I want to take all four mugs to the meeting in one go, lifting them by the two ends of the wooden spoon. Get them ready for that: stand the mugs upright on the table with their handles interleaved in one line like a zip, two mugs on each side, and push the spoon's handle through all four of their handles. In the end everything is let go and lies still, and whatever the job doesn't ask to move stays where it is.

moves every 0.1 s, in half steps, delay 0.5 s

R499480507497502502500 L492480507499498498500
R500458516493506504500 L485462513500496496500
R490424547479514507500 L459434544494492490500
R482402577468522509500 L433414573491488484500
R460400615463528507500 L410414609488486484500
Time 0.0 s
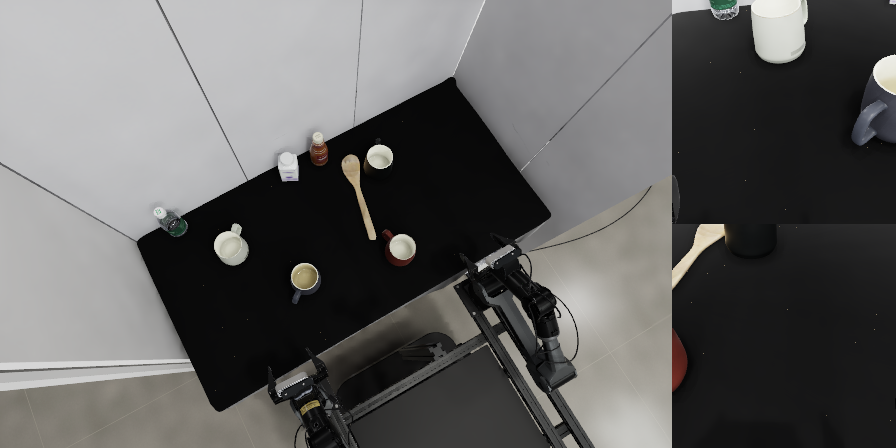C574 R597805323455548576585497552100 L468803249458548577589507545100

R443406638465532506500 L399422634488484484500
R421432653468532504500 L397452651488486484500
R408452658472532504500 L398472660489486485500
R397480655478532501500 L401502662489488488500
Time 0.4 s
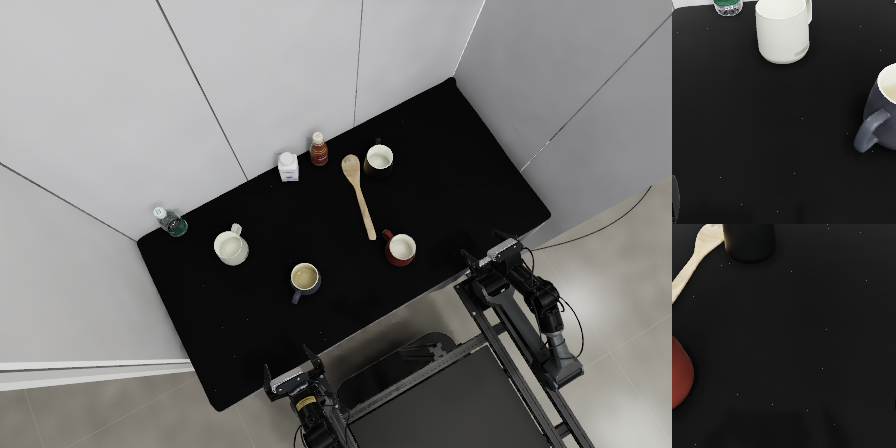C574 R596796328458555572588505548100 L464796254459555572588504547100

R390500650481528499500 L407520664490490490500
R383526642483526498500 L415544661491492492500
R379542636486526499500 L421560660491492492500
R377562623489524497500 L431578654492494493500
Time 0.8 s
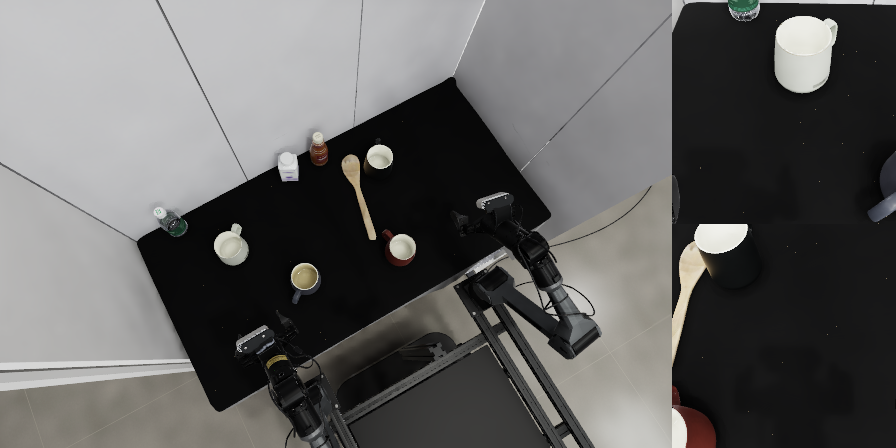C574 R584784350467569564594516531100 L447788276460566563584499554100

R376574614492524498500 L438590650493494495500
R381590602494522497500 L452602626493496495500
R384602591495522496500 L463610604493496495500
R403606576494518494500 L475584569
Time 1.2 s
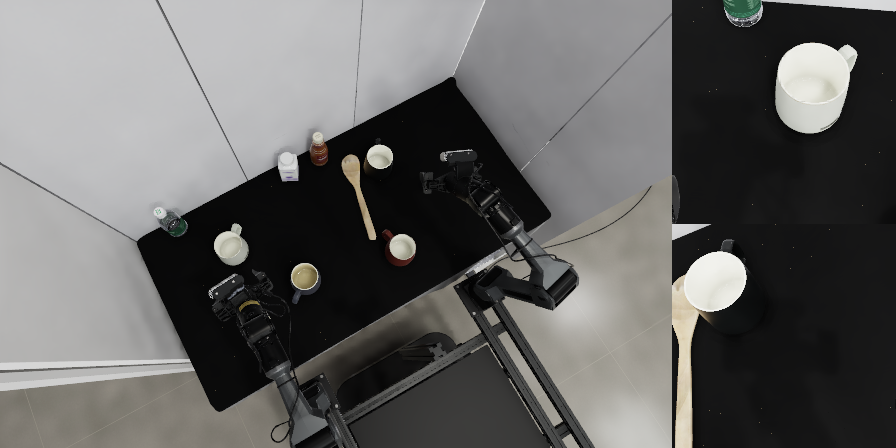C574 R565789374479579558598516514100 L432796301462575553581499559100

R418604563495518491500 L486554547
R452582541494512490500 L494520529
R479564524494510490500 L497500523505502501500
R499534510496506493500 L500494516
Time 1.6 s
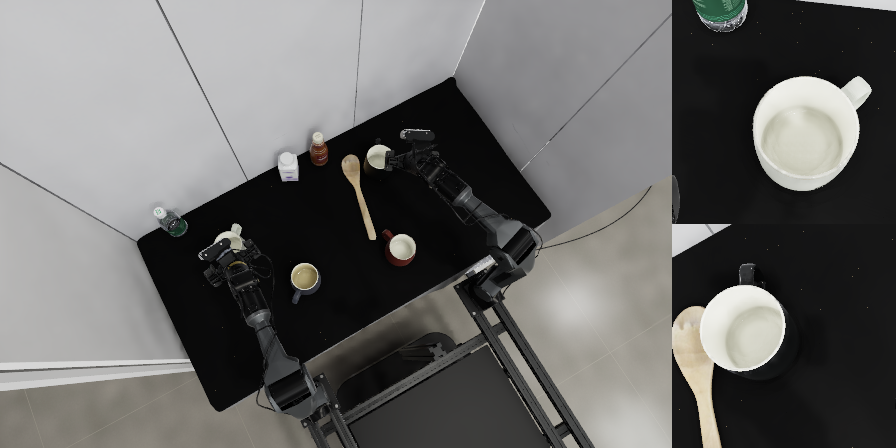C574 R546804390488583554599514500100 L423815321464581546579500562100

R504512507500504496500 L501494513
R503500505 L500496512
R503498505 L500496512
R503498505 L501496511
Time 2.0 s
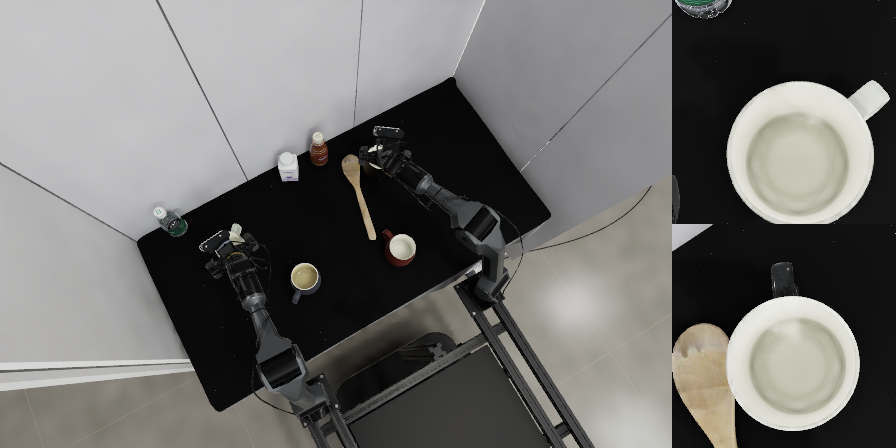C574 R535820397496586551599509493100 L421822325464582544578501563100

R503498505 L502496508
R502500503 L503498505
hold
hold
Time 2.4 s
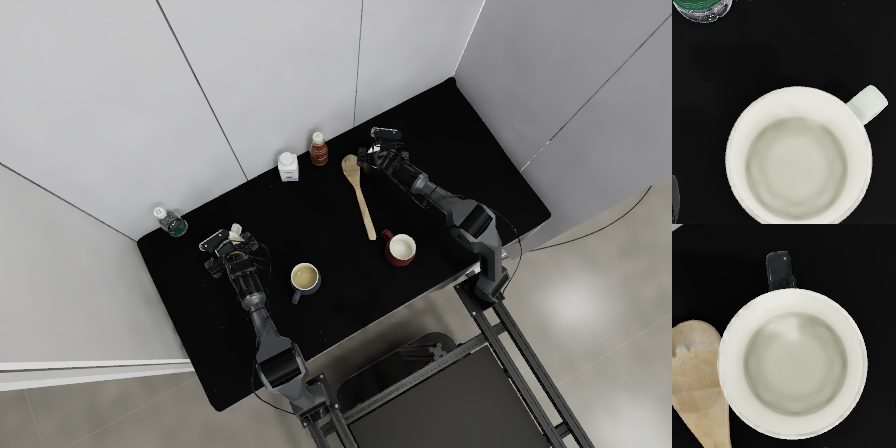C574 R535822397497587550599508492100 L421822326464582545578500562100

hold
hold
hold
R501508502498500497500
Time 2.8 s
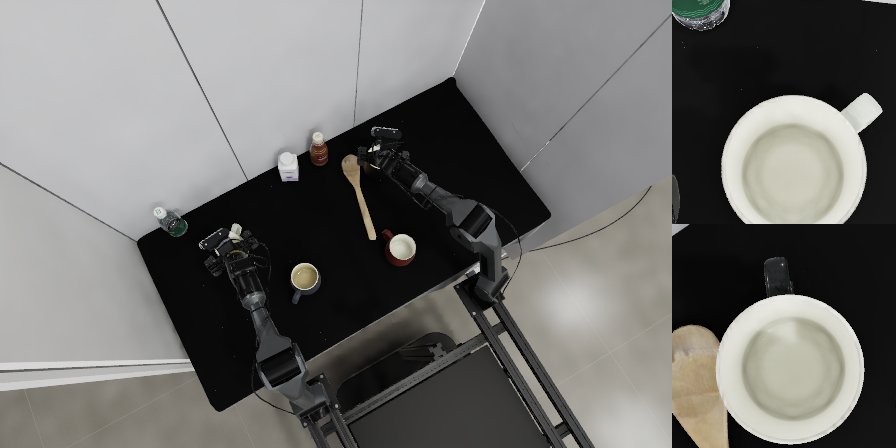C574 R535822398499586551599507491100 L421821327464581546578500562100

R504518502496502493500
R505538509493504492500
R506552515492504491500
R505562518493504492500
R506564519494504494500
R508548518
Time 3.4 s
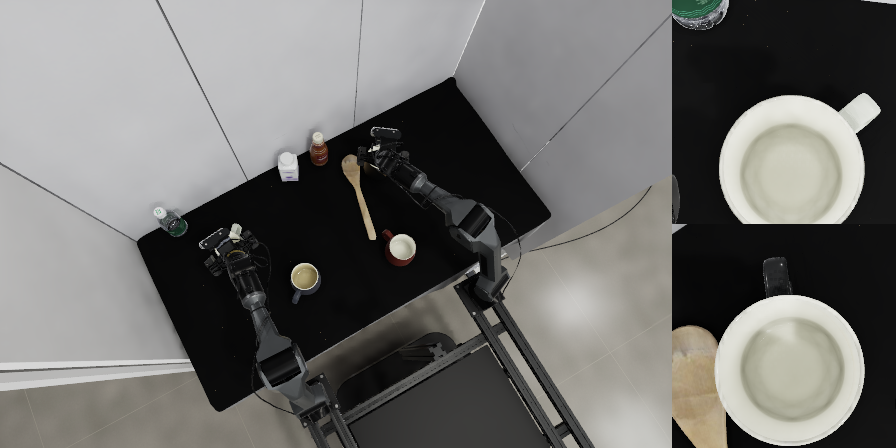C574 R535823398500586550599505491100 L421821327464581546579500562100

R505534518
R502518512501500502470
R505510509501500502470
R506508506500500500483
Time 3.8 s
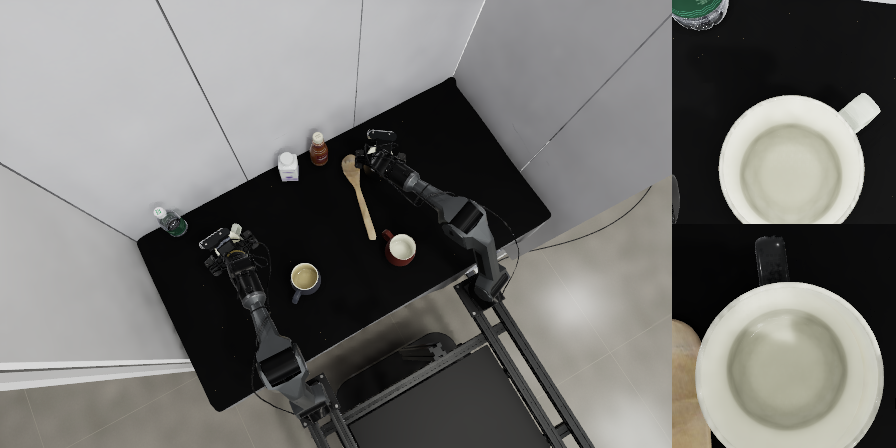C574 R535832399505589546599499490100 L421821327464581546579500562100

R506508506500500500484
R506508506500500500484
R506508506500500500484
R505506504
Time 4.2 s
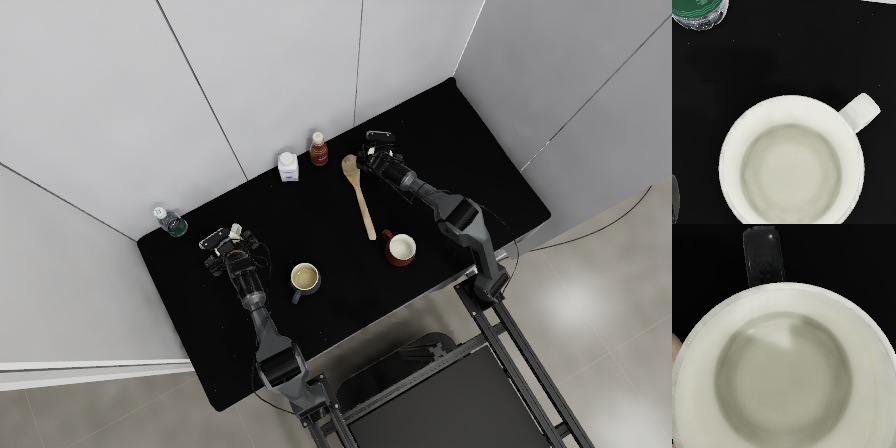C574 R535836401506589546599499489088 L421821327464581546579500562100

R505506504
R499458510508500507490
R494410517515498514490
R485406495513484511490
R474404471511470507490
R449416439508442507490
R425438414507420505490
R404452400507404505490
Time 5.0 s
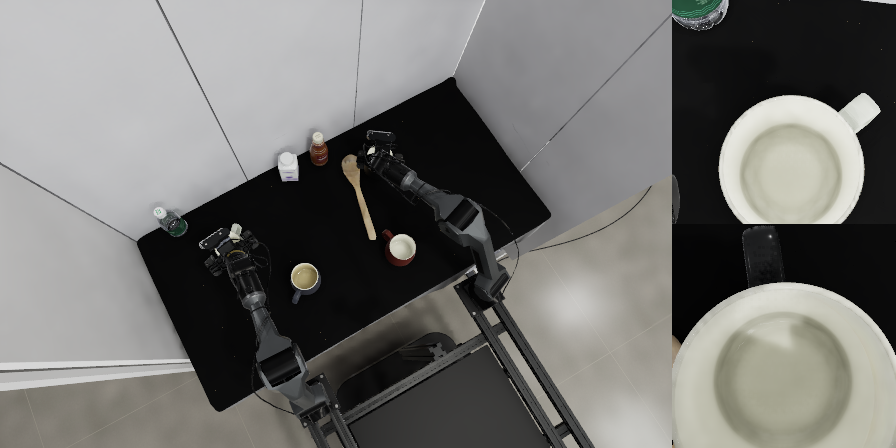C574 R536835402506588546599500488088 L421821327464581546579500562100

R392454400508398507490
R382452413511396507490
R372450425512396509490
R367450436512398509490
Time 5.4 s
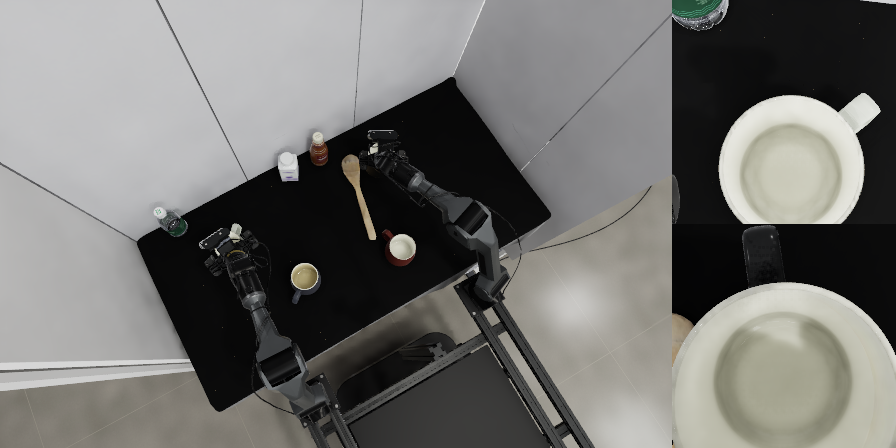C574 R534828396495588547599499511088 L421821327464581546579500562100

R361452441510398510490
R363456449510402510490
R370460450508406509490
R402468452504426507490
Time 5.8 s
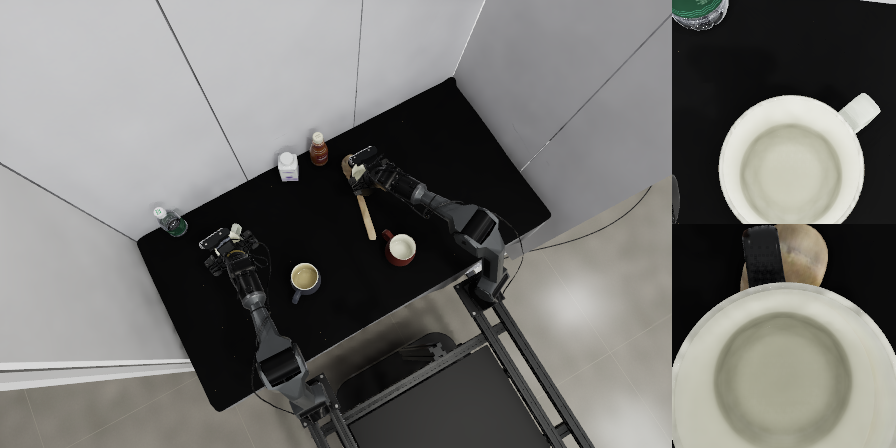C574 R519829382472589537578499562088 L421821327464581546579500562100

R431474456501444506490
R457468465499468507490
R472458475501484511490
R475448480502492512490
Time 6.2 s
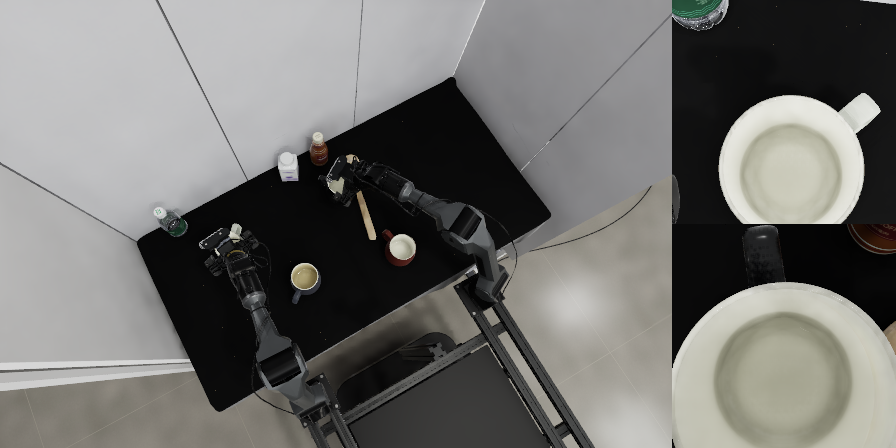C574 R500830376457588519536498593088 L421821327464581546579500562100

R476444482503494514490
R476444482503494514490
R477444483503494514490
R478448485502496512490
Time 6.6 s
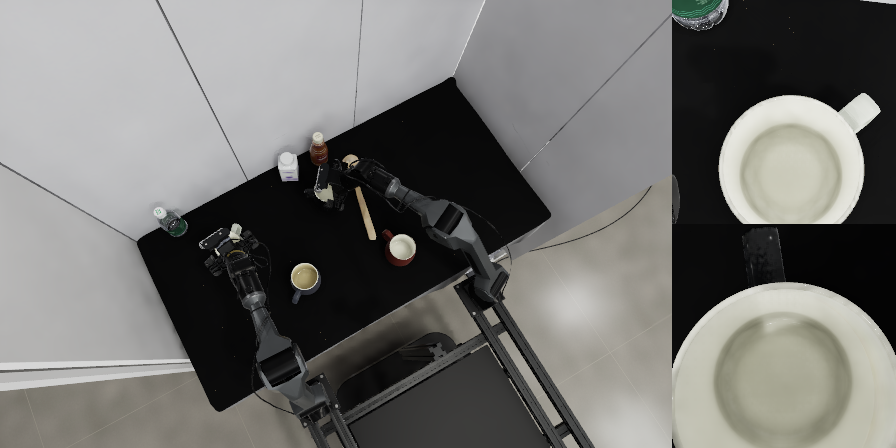C574 R495834373457590508515499599088 L421821327464581546579500562100

R485458490503498510490
R493476495
R502494499
R503504501
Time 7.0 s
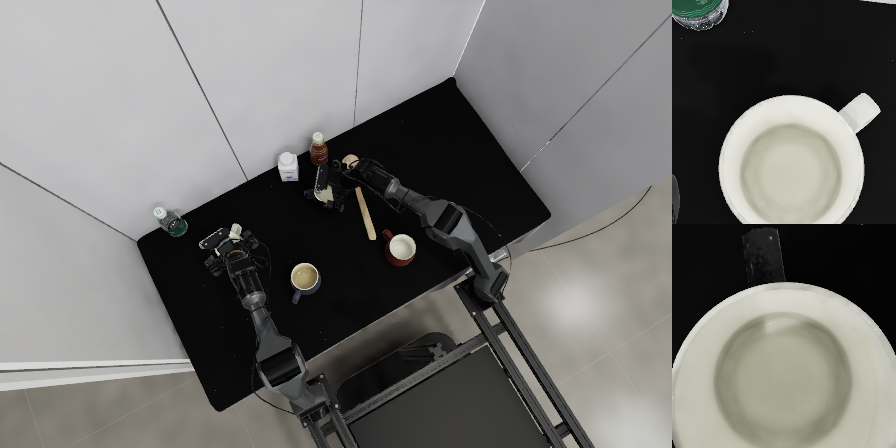C574 R493833372456589507514499599088 L421821327464581546579500562100

R501506502
R501506502
R501504502
R501504502
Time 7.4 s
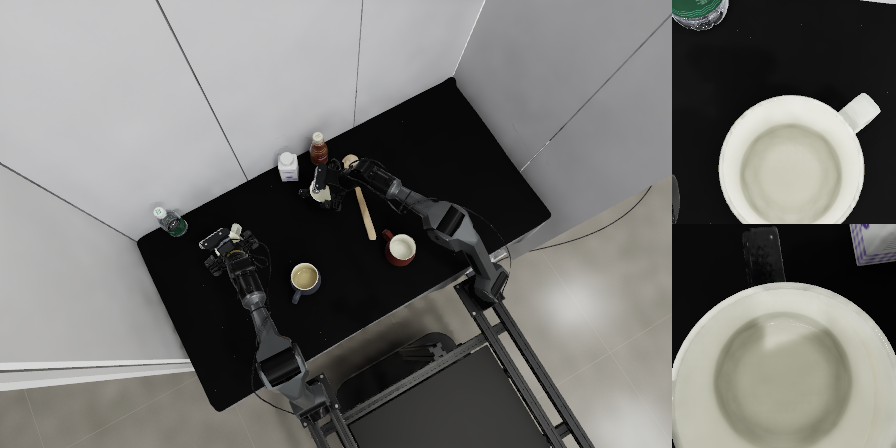C574 R491827371451587508513498599088 L421821327464581546579500562100

R503504501
R501504502
R501504502
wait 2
R503508501 L498510501
R504512500499500498490 L497520502
R506524499498500497490 L493538511
R506530499498500497490 L489556513
R504534500 L489570513
R503534501 L485576511
R502526503 L487560505
R500516504 L488544500
R499506505 L491526496498498501470
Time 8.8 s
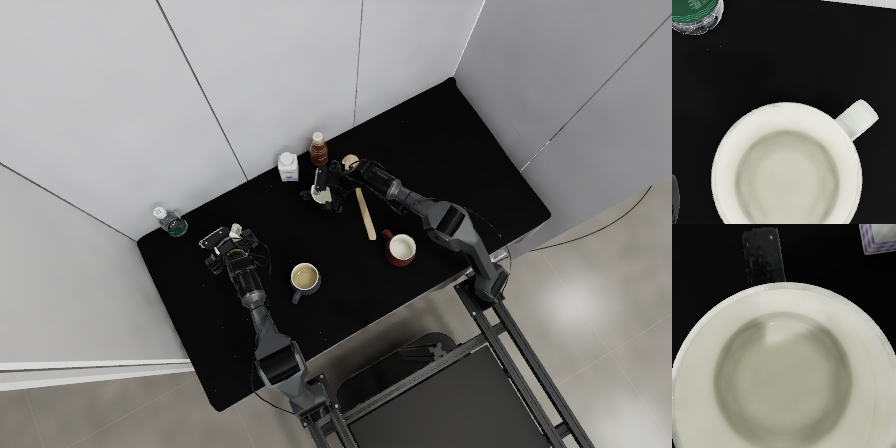C574 R492830370453588507513499599088 L421825330464580547579499561100

R499500505 L493516492498498501470
R499498505 L498512492498498501482
R499498505 L498514492497500499484
R499498505 L498514492497500499484
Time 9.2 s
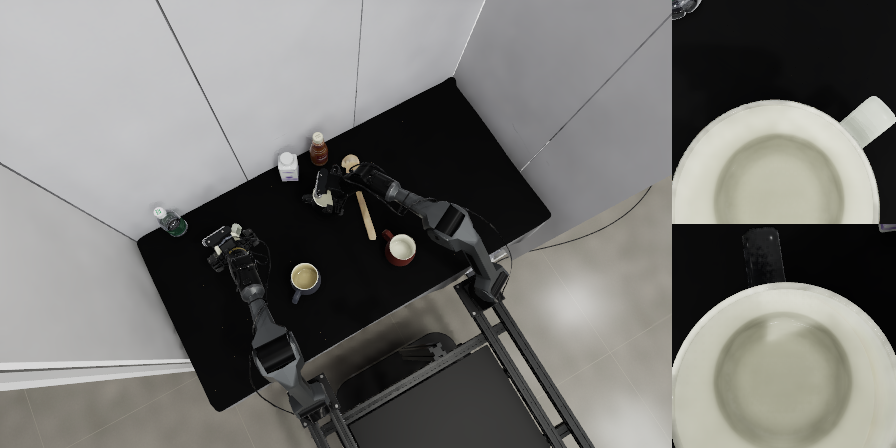C574 R493835369455589506512500599088 L420834332465581547579499561100

R499498503 L498514492497500499484
L499512494
L501512493
L499462505507502505490
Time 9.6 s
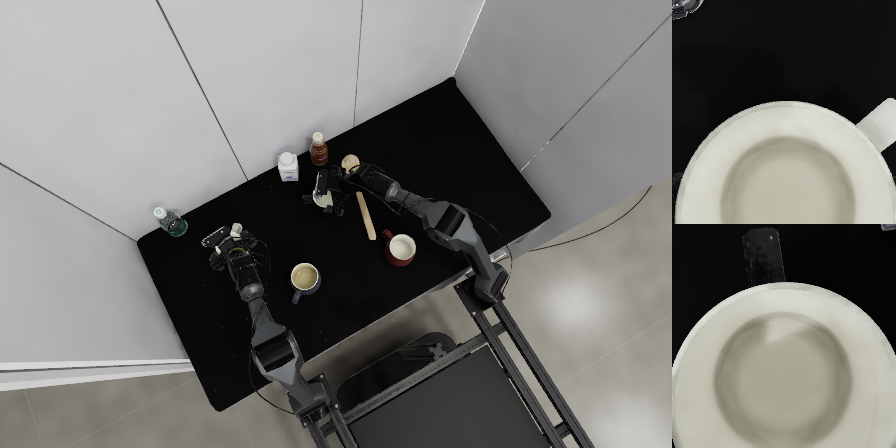C574 R493835369454589506512499599088 L419834332464581547579499562088

L498412517517504509490
R500504500499500498514 L518404527515520510490
R500512500499500498514 L535394533512534509490
R500512500497500499510 L562404552512556509490
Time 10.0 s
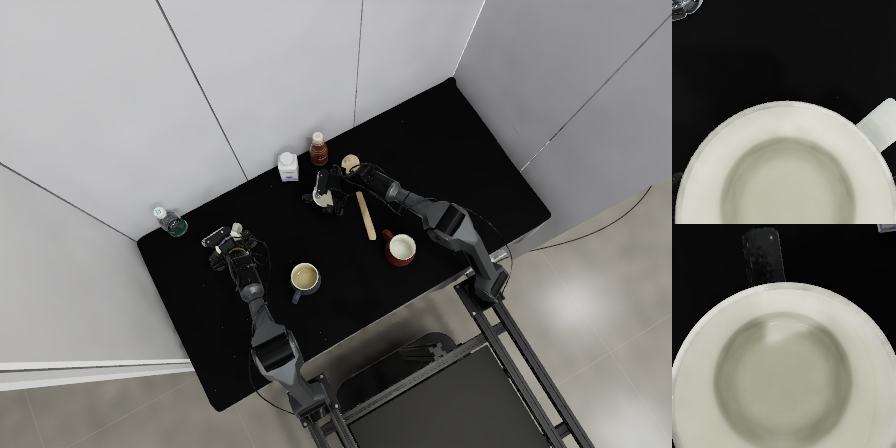C574 R493836370454588506512499599088 L419834332464580547579500561088

R505520497 L584416567512570509490
R506504499497498495500 L605424579512584509490
R504480500500498496500 L616428583512592509490
R508452486497504495500 L623438587512598509490
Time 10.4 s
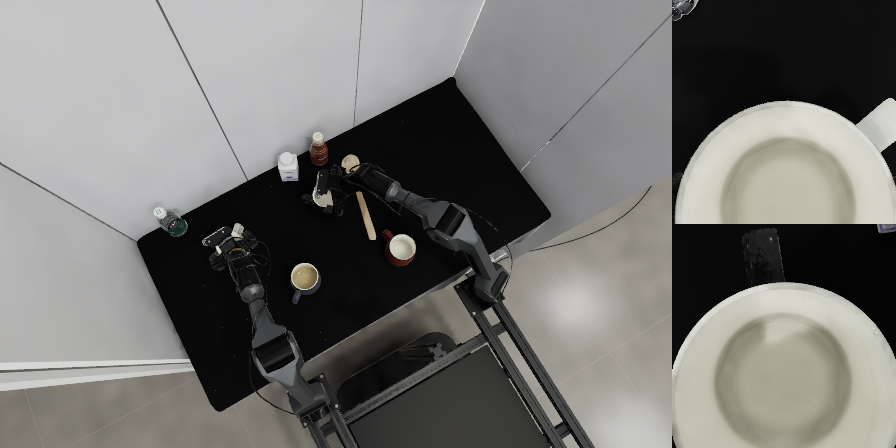C574 R492834370452587507512499599099 L421833333467581549584501555088

R517436470493508492500 L628448584511600507490
R534436430488526486500 L627454577512598505490
R547442397483540482500 L623456570511594503490
R568454369478556482500 L598464550510572501490
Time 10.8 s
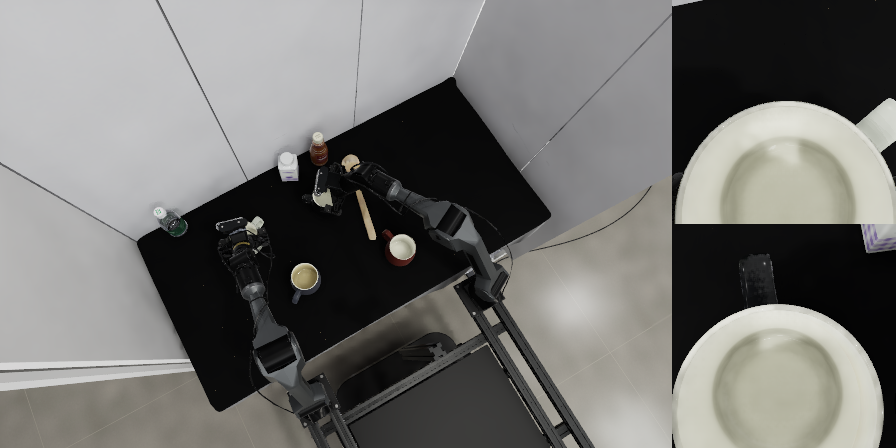C574 R491831371449586508513498599100 L436829341490581557599501516088

R586468359477566481500 L575468531507552501490
R611492368480574481500 L547462517508528498490
R629508378484576484500 L526452513511514499490
R649532399488576484500 L516444512512506498490
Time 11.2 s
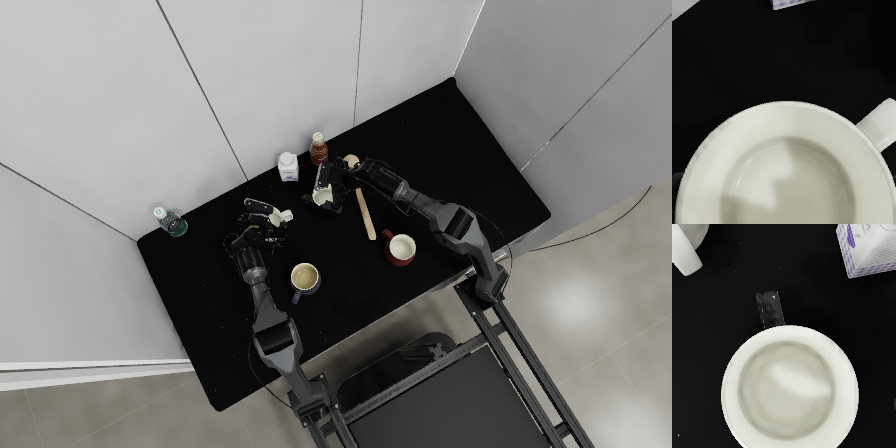C574 R493814364448585512524501597100 L454830353521582554593501463088

R662548412494576485500 L514440513513504499490
R670566435501572486500 L514440513513504499490
R675578451505570485500 L514442513512504498490
R653586477510560485500 L513446511512504498490
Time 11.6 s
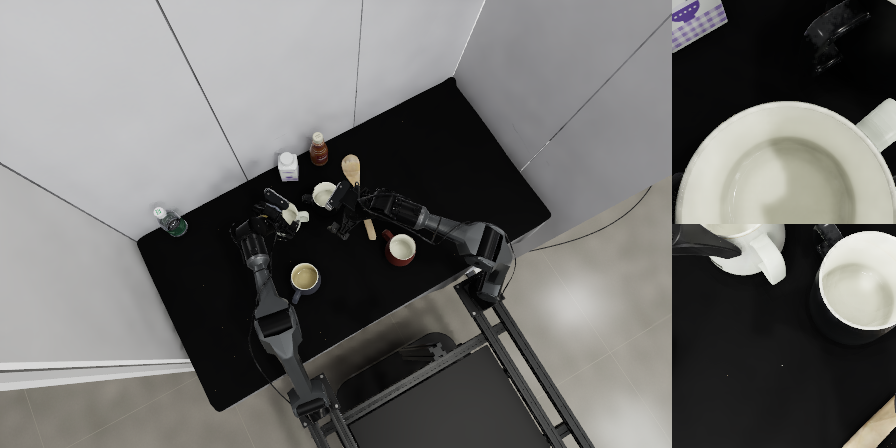C574 R508804341457588520557510581100 L462834355531583546583500445088

R632590494513552483500 L508458507509502500490
R589578507512536481500 L506472503507502501490
R555564512512522481500 L501488502
R530542513511510482500
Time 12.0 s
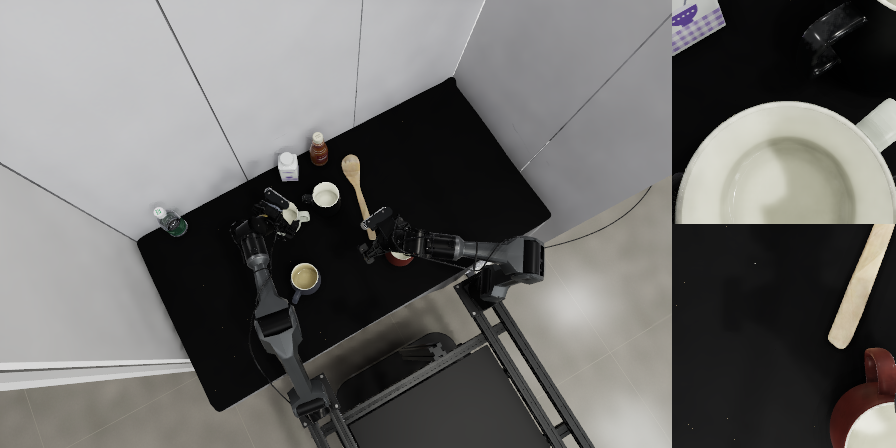C574 R533809326468589532584511553100 L462832356532582547583500444088

R520528511510504485500
R514520508508502486500 L497504499
R514520508506502487500
R514520508505502485500
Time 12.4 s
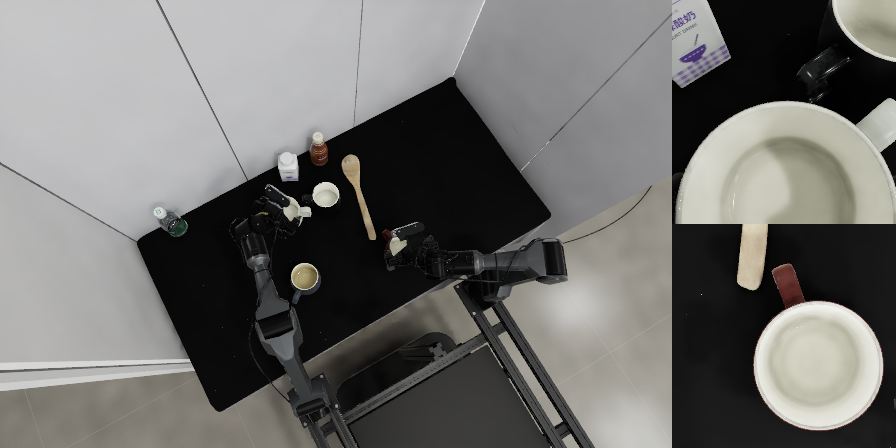C574 R548820325479589540594507532100 L463827357533580551582502443088

R514520508507500484500
R513516506506500487500
R510510506504500491500
R509506504501502495500
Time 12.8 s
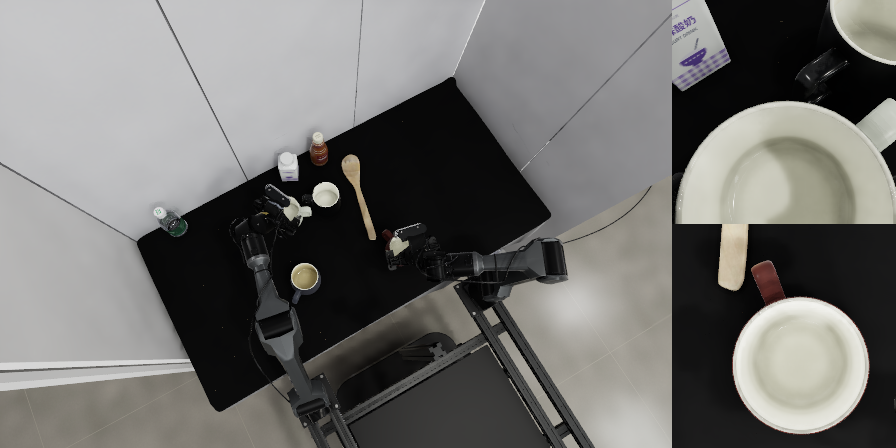C574 R549821325480589542595507531100 L464826357533580551582502443088

R505502501
hold
hold
hold
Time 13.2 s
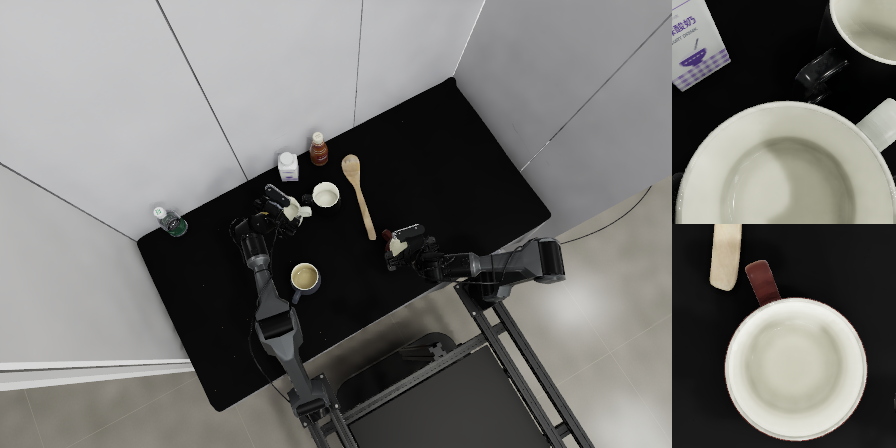C574 R550823325483588544595502532100 L464826357533579551582503443088

hold
hold
L501504502
L502506503497500499490
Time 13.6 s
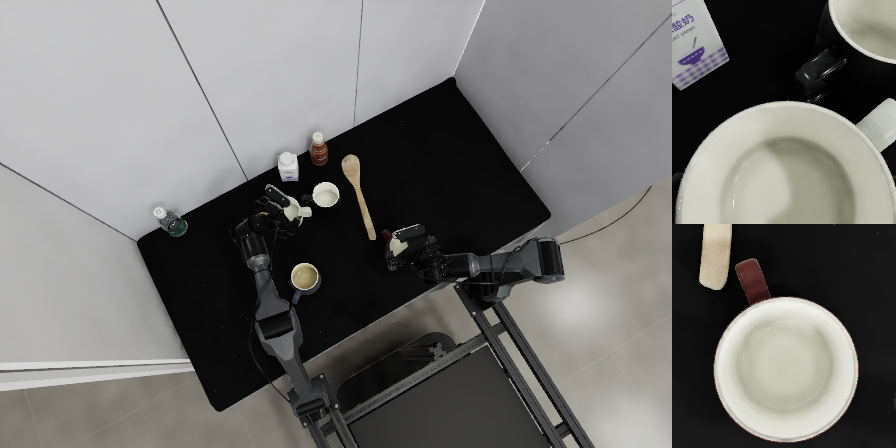C574 R551823326485589544595500532100 L464827357533580550582502443088

R499508503 L505516504
R499516505 L507526508495500499490
R496534509 L508534509
R493550516 L510536510
R489560518 L509528508
R488564516 L508520507
R489548513 L509516504
R492534509 L510514501
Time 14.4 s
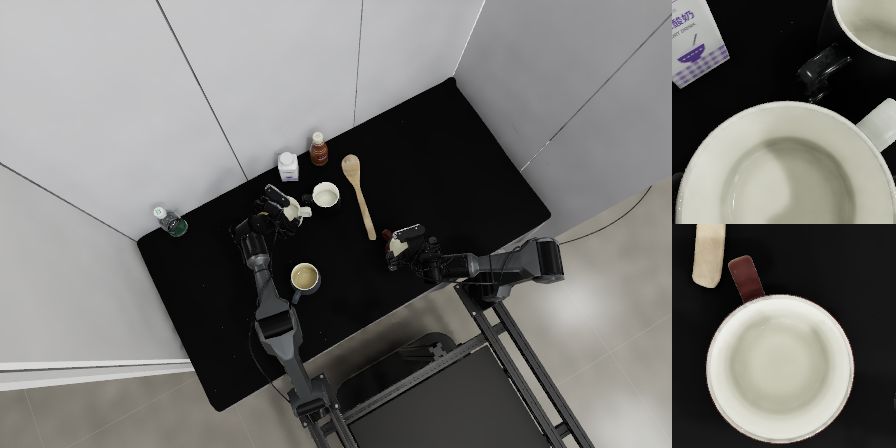C574 R551825326487589544595499531100 L463829357533580550582501443088

R491516505499500503471 L510514501
R492508502499500503471 L510514501
R497504502501500502483 L510514501
R497504502501500502484 L510510501
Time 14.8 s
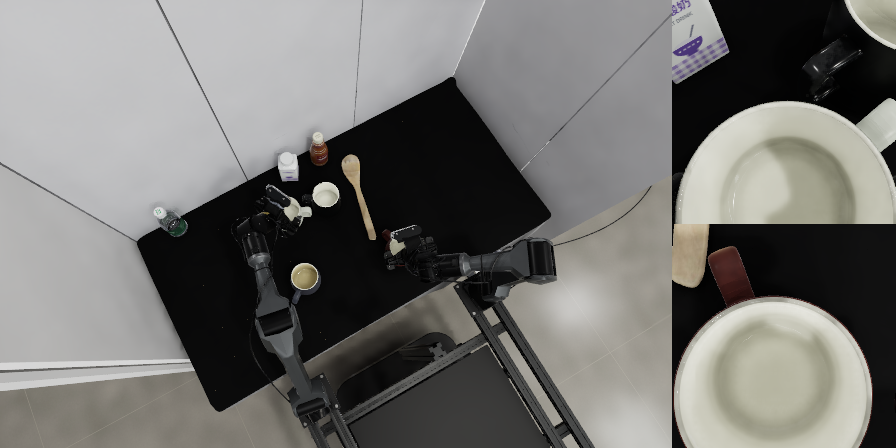C574 R551835329487589544595498531100 L463831358533580550583502444088

R498504501500500500484 L505506501
R498504501 L503502501
hold
hold
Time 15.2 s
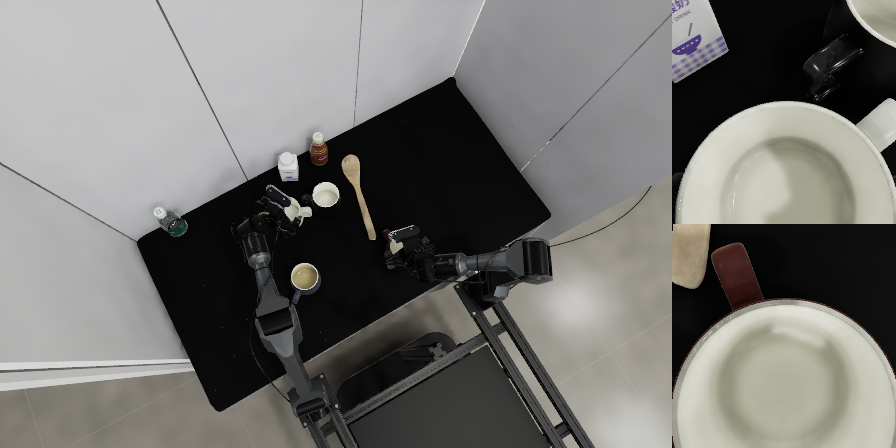C574 R550837329486589544595499531088 L464832358533580549582501443088

R489478504501498506490 L499506498498500501514
R476452507503496514490 L499514498498500501514
R450442513502484512490 L499512498498500501510
R424434516500470509490 L500514496
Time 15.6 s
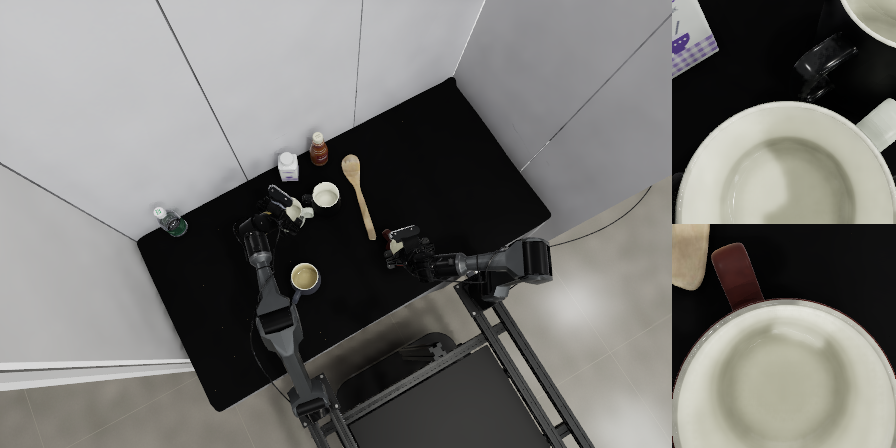C574 R550837329486588544595500531088 L465833358534581549582500443088

R387434523502452508490 L500490496498502501500
R365444526504440507490 L499466498501502502500
R347450527503432510490 L500442484500506504500
R338452530504428511490 L503428464497508506500
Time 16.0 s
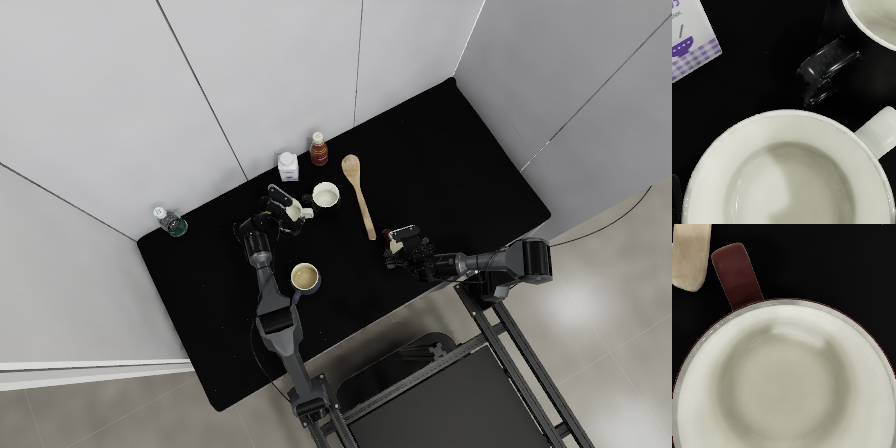C574 R548835330484588545594500533088 L465833359533580550583501444099

R338454530504428511490 L506438418494518513500
R338456530505428513490 L507454379490526519500
R347460527505432513490 L512480343490534527500
R355460525504436516490 L514500322489540529500
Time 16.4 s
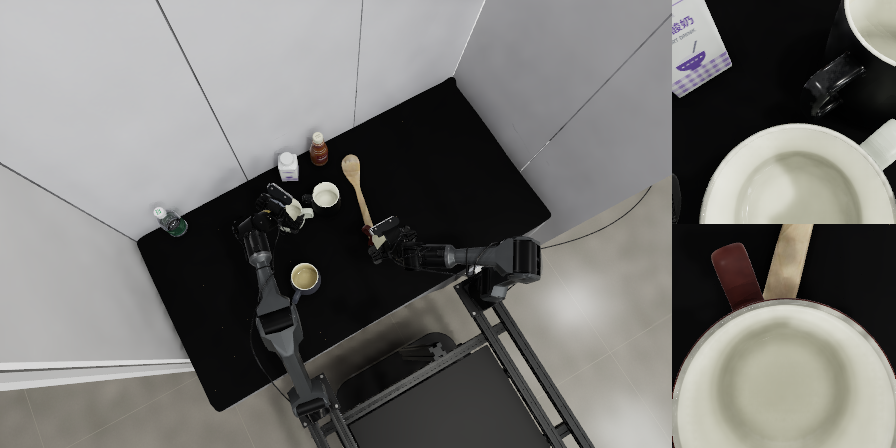C574 R530830335474588539582499558088 L464827360533578553582504443099

R392466516502450512490 L516518314491542528500
R426472508501462511490 L520528313492542526500
R461468499500480509490 L524546339489540520500
R476460498500490512490 L522560365486536515500
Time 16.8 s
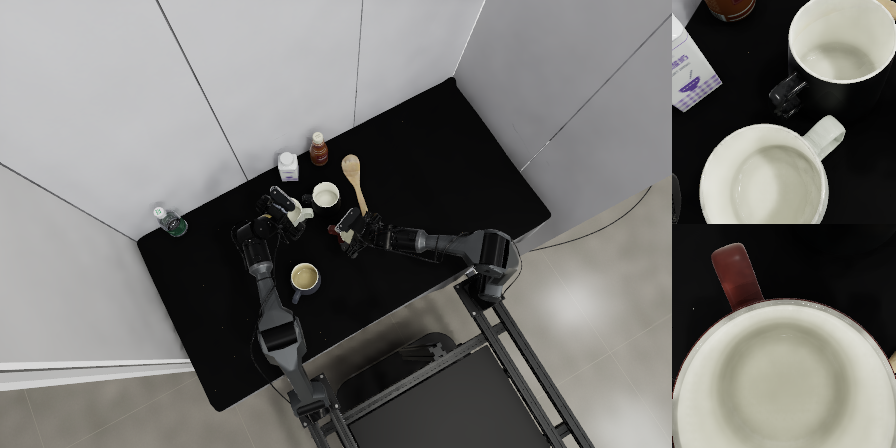C574 R507831340463589526554498584088 L468813346533580551574511434099

R481450499501496513490 L516564410482526508500
R479444500502498515490 L509562442480518502500
R479442500500500516490 L501546465482508501500
R479444500500500516490 L499536473487504501500
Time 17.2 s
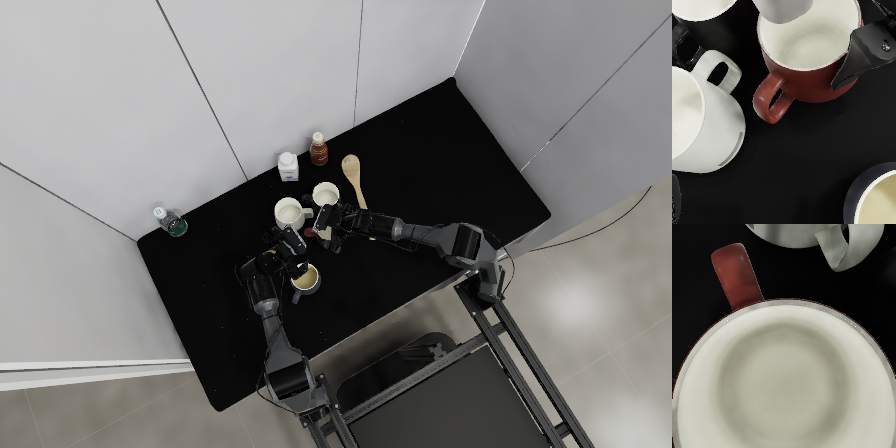C574 R494835343459590516533498595088 L473813318533584543555520419099

R484452500502500515490 L496530477487502501500
R491464500501500511490 L494528478487502501500
R494478501501500506490 L494526481488502500500
R496490500 L494526481488502500500
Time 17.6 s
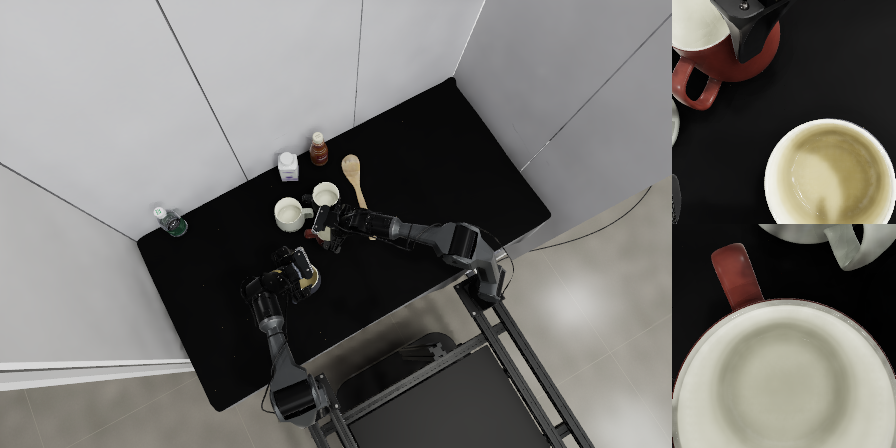C574 R494835343459590515531498595088 L475818309535586537546519413099

R497496499 L496524484489502501500
L498518488491502500500
L501512493495502499500
L502506496
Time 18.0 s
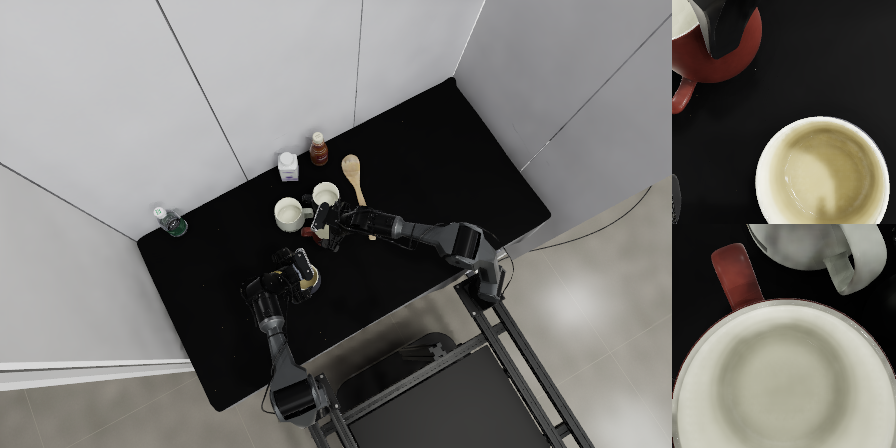C574 R492829342455588515531500595088 L475819309535587536546518413099

hold
hold
hold
hold
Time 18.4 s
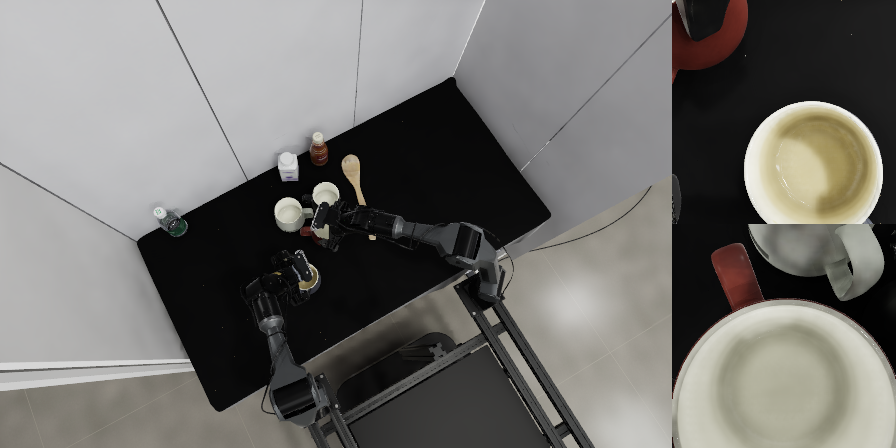C574 R492829342454588515531500595088 L475822307534588533545515412099

R501506502 L503508501496502498500
R502510503 L504516500494502497500
R505522504501500497490 L510532501490506494500
R511534507 L513546502488508491500
R512540509499500494490 L515556505488510491500
R512544509499500494490 L516558504488508491500
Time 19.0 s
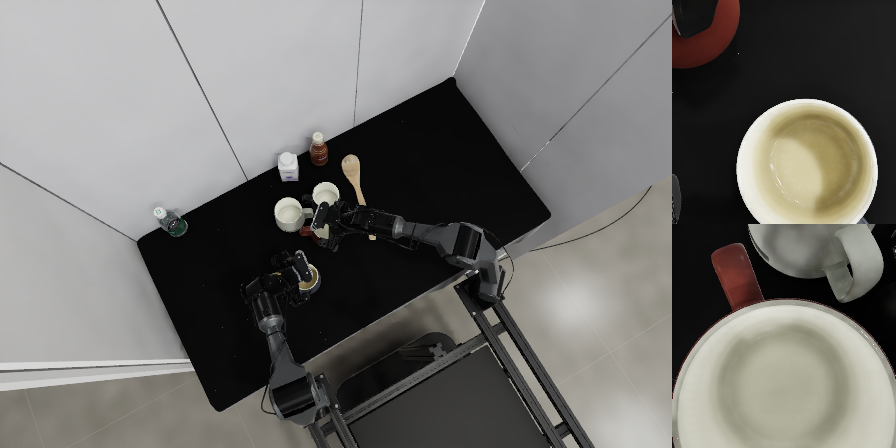C574 R492829343454587515531500595088 L475822306535588531544514411099

R508536507 L515546505492506493500
R506532503 L513532506495504496500
R505526501 L509514508499502498471
R504520500 L505504509502502499471
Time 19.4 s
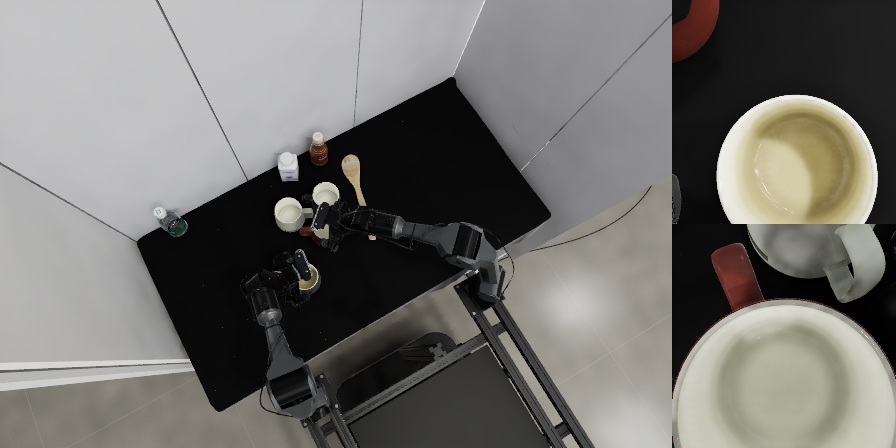C574 R492831343454587516532500595088 L476830306539589523542505409099

R505518501 L504500507503500501483
R504518500 L504500507503500501484
R505518501 L504500507503500501484
R504516500 L504500507
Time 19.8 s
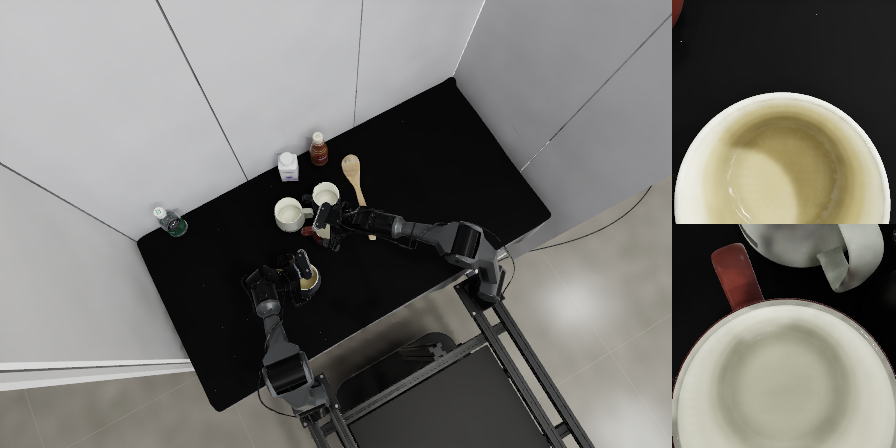C574 R493834344454588516532499595088 L477836306543589517540499408088

R503512501 L504500507
R500504500 L505500504
R500500500 L502470512508498502490
L498442522515494503490
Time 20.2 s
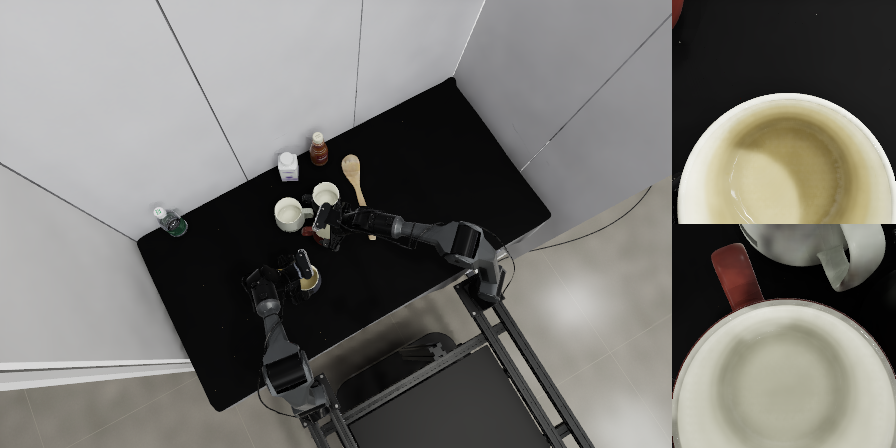C574 R493835344455588516531499595088 L477836306543589517539499408087

R500506500499500498514 L495434524514476501490
R502512499499500498514 L488428528513458502490
R502512499499500498510 L482438533509434500490
R506514499 L478448538508418498490
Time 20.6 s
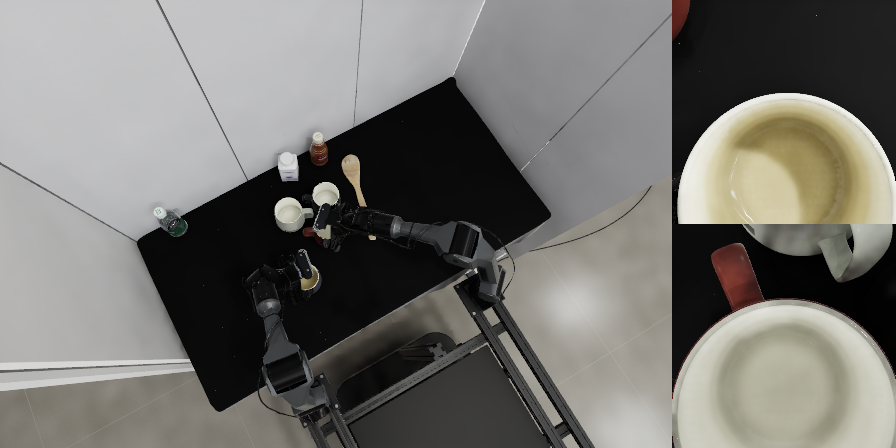C574 R494836344456588515531499595088 L478836306543589517539499408087

R504492500499500498500 L473458541508408498490
R503468501500500500500 L468462541508406498490
R519446501499504498500 L466462542511408499490
R538434499494510494500 L465462543512410500490
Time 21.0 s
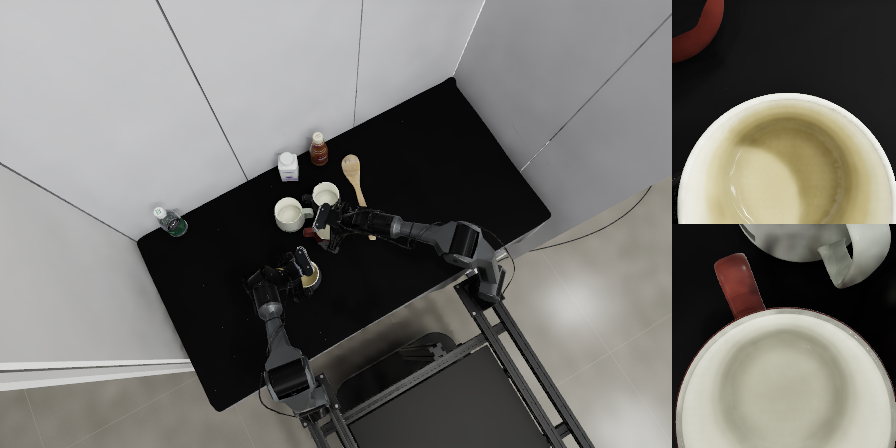C574 R492835344454587516531499595100 L477830309539588526554501416087

R591454501487528485500 L467460547513416499490
R634476504481544479500 L467460551515422498490
R659502520476568474460 L468458548516426500490
R668522536477582472460 L469458550516428500490
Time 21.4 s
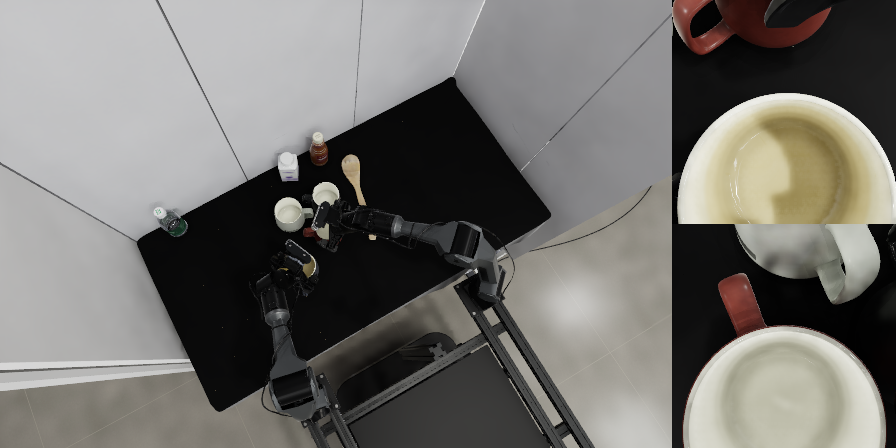C574 R491830345451586517531499595100 L475829314523589540588499452087

R628546567481596474465 L469458550516428500490
R589562592482604476484 L469460550516428500490
R550586596487594477495 L466464549514424501490
R528604590490582478500 L467468547512420500490
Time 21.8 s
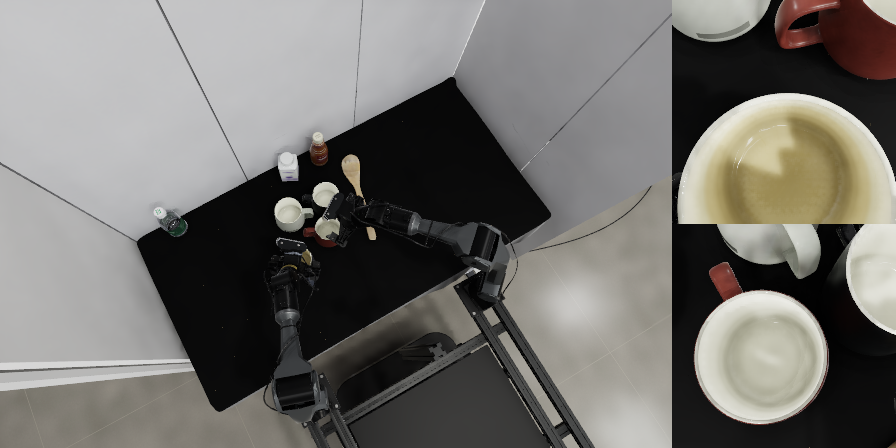C574 R506820346457588519549505587086 L472829319504589545600498494087

R518592559494552481500 L465470543512418500490
R517572534496530484500 L465472540512418500490
R517542513498514488500 L468476529509436504490
R515526505499508489500 L473482518507454505490
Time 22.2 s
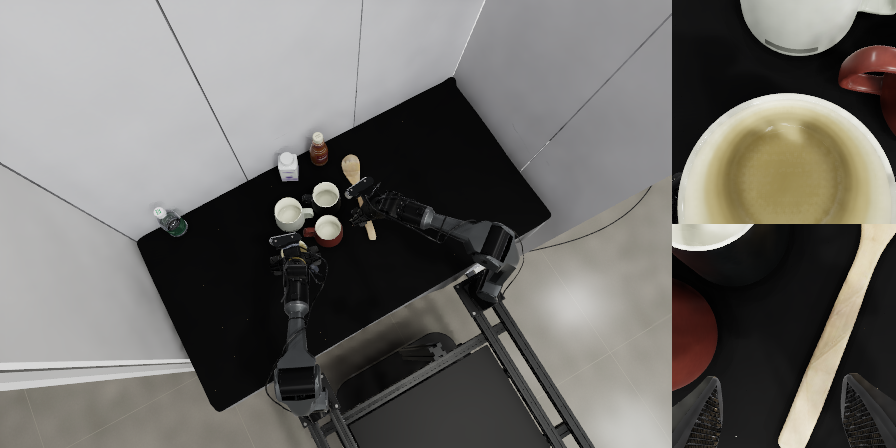C574 R521825359477593528587507549051 L469829324486589543594498534087

R514518504500504491500 L478478510506476506490
R514516501500504491500 L483470510508488507490
R514518501500502491500 L484462512510494506490
R514518501500502491500 L486460515510498506490
